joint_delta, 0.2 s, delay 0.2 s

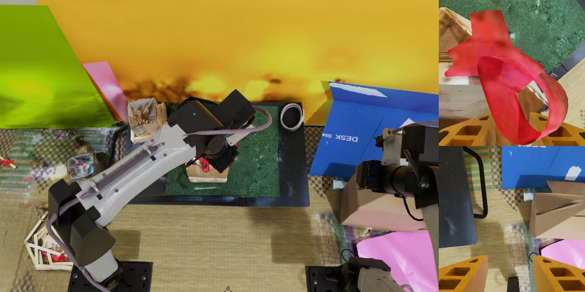R joints -5 60 63 -69 0 1, 227 -328 396, 41 -3 -91, -9 -100 -1, 35. L joints -47 103 101 -73 -4 0, 277 33 388, 24 -14 -96, -71 -70 -7, 23. Camera -30 36 1069, 43 0 -90, 2 -100 1

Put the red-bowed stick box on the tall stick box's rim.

R500500500500500500499 L494506531474499494519
